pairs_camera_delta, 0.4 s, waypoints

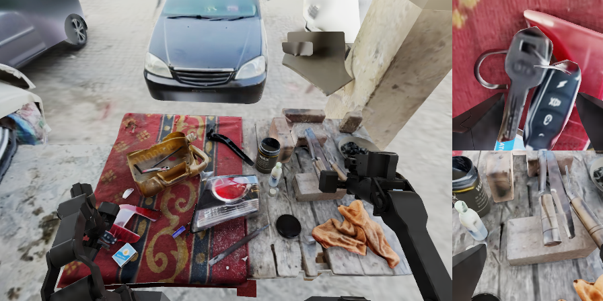R 360 83 719, 0 -13 99, 100 5 1, 86. L -417 298 779, -16 63 76, 17 -74 65, 49. Camera 851, 3 -66 -75

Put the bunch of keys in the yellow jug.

R: rotation rx=+0.0 ry=+0.1 rz=+0.0 | L: position x=+62 y=-152 z=+12 rotation rx=+9.1 ry=+14.4 rz=+15.0 grip=-11
